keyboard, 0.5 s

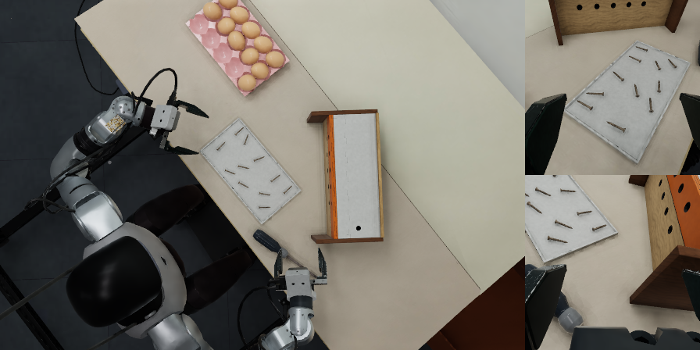R 85 1109 -136, 2 49 87, 99 -16 7, 82. L -143 1099 134, 91 32 -27, -26 -7 -96, 82. Camera 1221, 0 100 4, 100 0 0

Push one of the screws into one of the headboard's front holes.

L> a1 f1
